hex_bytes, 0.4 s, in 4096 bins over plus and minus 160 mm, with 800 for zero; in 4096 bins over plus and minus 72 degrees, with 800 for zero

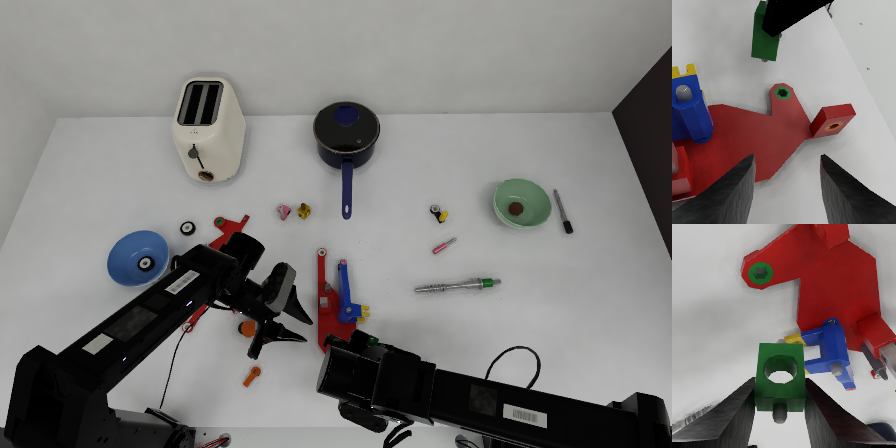R 54 710 110, -3 88 47, -90 -23 37, 27. L -66 712 134, 75 56 -34, -25 -23 -94, 33. Camera 805, -1 90 44, 100 1 0

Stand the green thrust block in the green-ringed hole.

9F27A88DF83D7F95B8FFF7FD8008038007FF8009D6
